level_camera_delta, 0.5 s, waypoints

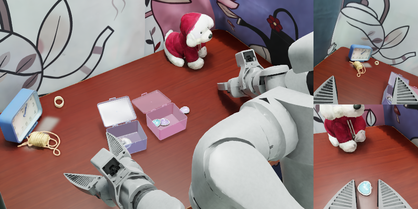R 228 985 1164, -23 64 73, 95 0 30, 45. L -154 823 717, -54 35 76, 69 -33 64, 119. Base. Camera 1004, 0 68 74, 100 0 0

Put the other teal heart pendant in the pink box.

R498500499500500500456 L500500500 B500500500
